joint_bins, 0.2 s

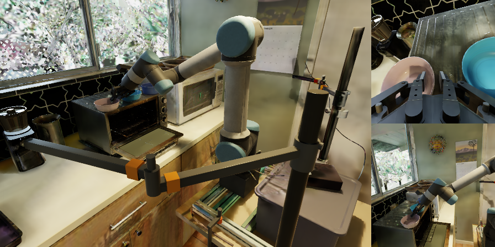R joints -167 -87 117 -163 -78 12, 546 313 293, 61 35 -71, 20 -94 -29, 26. Camera -422 823 642, 63 -65 -42, -72 -69 0

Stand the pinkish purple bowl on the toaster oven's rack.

128 128 128 128 128 128 0
